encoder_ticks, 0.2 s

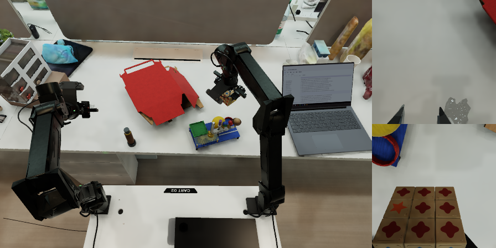R joints 19 125 124 -83 10 -111, 428 -191 140, 12 -14 -98, 77 64 0, 56. L joints 22 68 56 -39 15 17, 319 387 173, 64 -1 -77, -1 -100 1, 30. Camera -177 4 869, 53 -1 -85, 0 -100 2
2267,3466,3457,1099,2162,781,56,2299,2820,2688,1603,2214,2242,30

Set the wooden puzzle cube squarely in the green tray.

2368,3476,3495,1028,2170,1005,45,2299,2820,2688,1603,2214,2242,30
